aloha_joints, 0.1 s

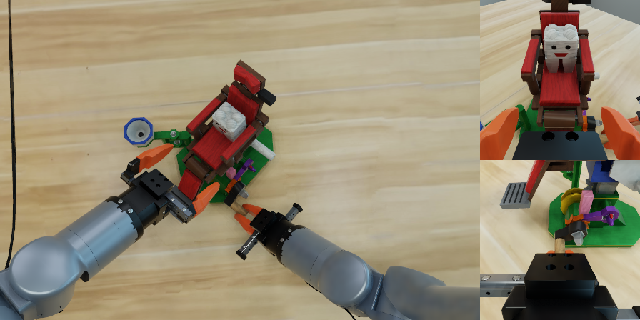R joints 63 118 -34 -43 -14 12, 267 -13 36, 54 54 -64, 70 -71 0, 13. L joints -49 98 -34 -36 3 -2, 317 62 159, 61 -63 -48, -71 -70 1, 85. Camera 138 1 756, 30 -2 -95, -8 -100 0
[-0.847, 1.705, -0.585, -0.621, 0.059, -0.029, 0.94, 1.100, 2.065, -0.590, -0.755, -0.247, 0.206, 0.15]

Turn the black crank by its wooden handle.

[-0.847, 1.705, -0.585, -0.621, 0.059, -0.029, 0.95, 1.092, 2.071, -0.584, -0.768, -0.241, 0.200, 0.00]
